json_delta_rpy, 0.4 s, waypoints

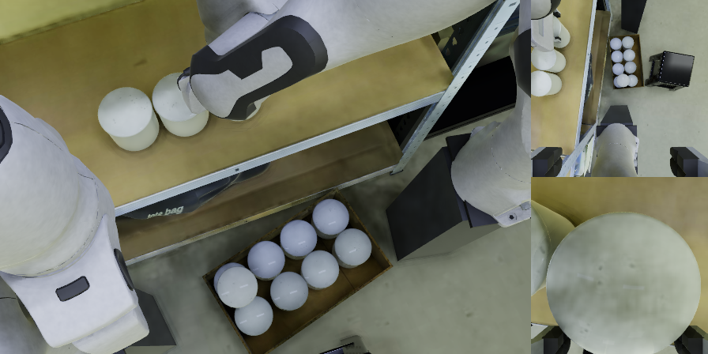R 257 -14 586, -17 -1 -99, 17 -99 -2, 75. L 8 211 905, 2 1 -100, -99 -13 -2, 78. Camera -130 93 1409, 28 -10 -95, -34 -94 0

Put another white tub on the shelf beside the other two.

{"right": {"position": {"x": 3.4, "y": 4.5, "z": -13.6}, "rotation": {"roll": -0.5, "pitch": -0.5, "yaw": -0.1}, "grip": 0.77}, "left": {"position": {"x": -0.4, "y": 0.5, "z": 0.2}, "grip": 0.99}}
